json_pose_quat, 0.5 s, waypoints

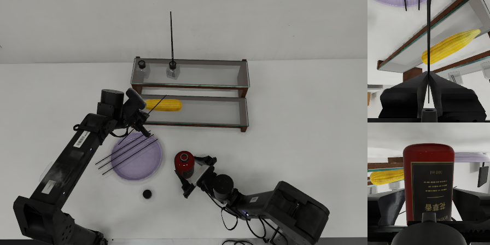R 265 7 66, 64 74 -19, -76 65 0, 69. L 411 136 169, 51 -47 -72, 75 66 10, 2. Camera -10 -7 906, 47 1 -88, -1 -100 -2
{"right": {"position": [0.265, 0.007, 0.066], "rotation": [0.578, -0.321, 0.701, 0.266], "gripper": 0.069}, "left": {"position": [0.411, 0.136, 0.169], "rotation": [0.355, 0.397, 0.839, -0.111], "gripper": 0.002}}

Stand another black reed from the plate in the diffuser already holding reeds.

{"right": {"rotation": [0.578, -0.320, 0.702, 0.266], "gripper": 0.028}, "left": {"position": [0.554, 0.069, 0.304], "rotation": [0.611, 0.279, 0.721, -0.168], "gripper": 0.000}}
